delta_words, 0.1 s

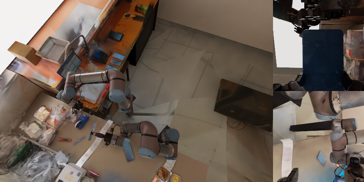R -402 1282 270, 70 59 -41, 51 -81 -29, 88. L -373 1253 102, -96 -9 25, -9 100 3, 76. Camera 1608, 0 93 36, 100 0 0

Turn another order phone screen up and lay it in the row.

R left 16 up 44 near 80 tipnear 9 ccw 10 tipright 19 close 1 L tipaway 0 close 24
